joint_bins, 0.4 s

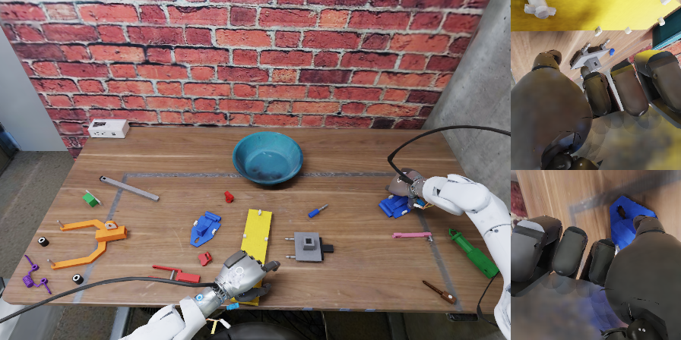R joints -15 -54 -40 -60 -85 34 3, 670 -477 39, 21 -45 -87, -90 -43 0, 40, tips -22 -132 249, -20 -182 250, -3 -137 150, 18 -140 143, 34 -151 127. L joints 47 60 66 -121 58 20 31, 385 -25 54, 34 -47 -81, 79 -33 52, 34, tips -47 144 238, -46 186 238, -19 146 142, 0 150 131, 19 159 122. Camera 41 8 890, 66 1 -75, 2 -100 0

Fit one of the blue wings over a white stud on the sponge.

133 134 123 142 121 127 118 106 128 128 128 128 128 128 128 128 128 128 128 128 128 128 128 128 128 128 128 128 128 128 100 128 128 128 128 128 128 128 128 128 128 128 128 128 128 128
